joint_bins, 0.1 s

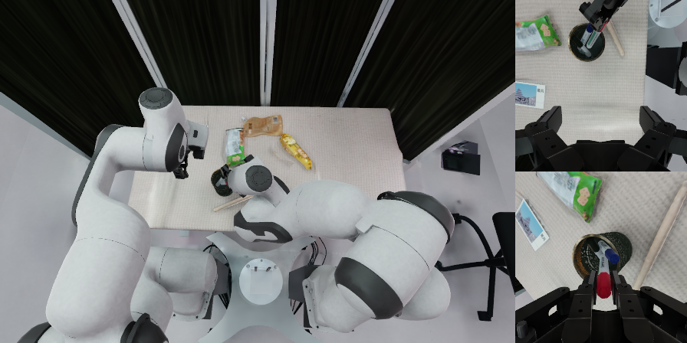R joints 49 -2 0 -156 -3 179 52, 320 136 172, 28 33 -90, -63 -65 -43, 16. L joints 1 -41 0 -154 1 113 46, 323 260 313, -1 1 -100, -100 0 1, 85. Camera -26 21 1139, 38 2 -93, 8 -100 1

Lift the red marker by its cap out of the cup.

125 116 131 128 143 116 112 1 126 133 132 128 120 133 131 177
